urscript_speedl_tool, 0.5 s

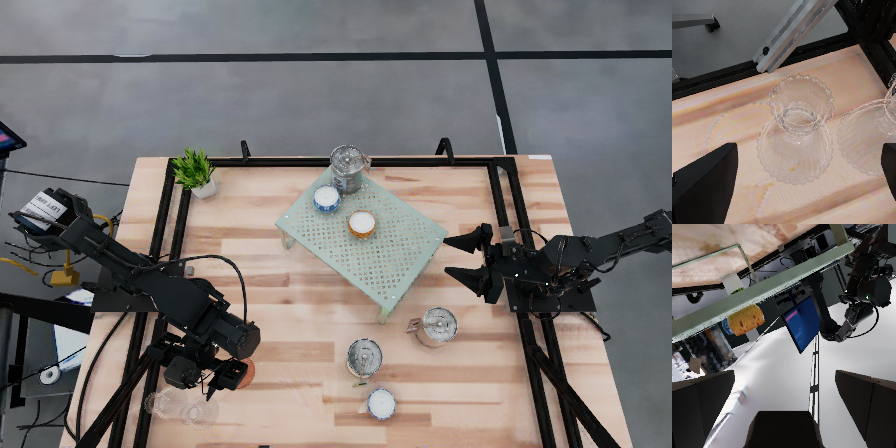R 224 718 264, -98 5 18, -19 -44 -88, 80. L -279 807 23, -25 71 -66, -94 0 35, 61. Camera 934, 0 91 42, 100 0 0

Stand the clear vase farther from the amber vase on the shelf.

speedl(in_tool([0.000, 0.000, 0.000, 0.00, 0.00, 0.00]), a=5) # right
rq_move(0) # right
speedl(in_tool([0.000, -0.002, 0.076, 0.00, 0.00, 0.00]), a=5) # left
rq_move(64) # left
